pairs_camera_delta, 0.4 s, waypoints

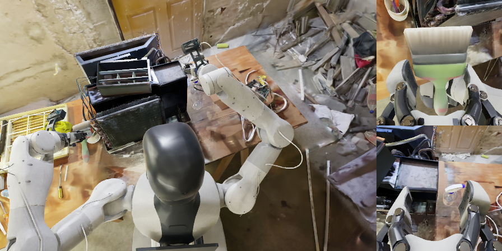R 9 -280 991, -38 -51 77, 89 -41 17, 79. L -451 47 959, 18 -8 98, 92 -33 -20, 80. Camera 1226, -1 -49 -87

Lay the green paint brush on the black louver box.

R: grip=+2 | L: position x=+40 y=-129 z=-53 rotation rx=+2.9 ry=-0.9 rz=+0.7 grip=-25
